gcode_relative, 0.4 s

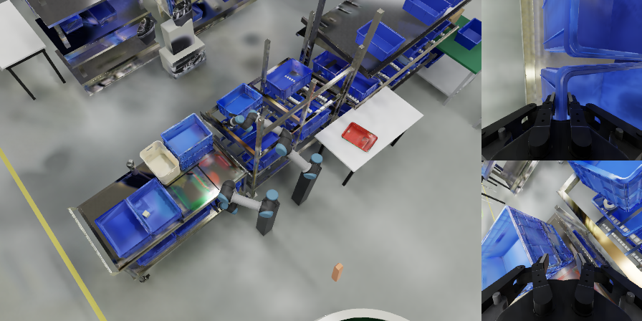R 798 206 924, 55 18 -82, -51 -70 -50, 47. L 435 650 181, 46 1 -89, 89 3 46, 17. Camera -705 1328 3835, 34 -30 -89, -65 -76 1

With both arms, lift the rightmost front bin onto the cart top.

T1 G91 G1 X0.0 Y0.0 Z0.0 A0.0 B0.0 C0.0 S46.9
T2 G91 G1 X4.6 Y5.2 Z19.1 A0.0 B1.2 C-2.1 S0.2
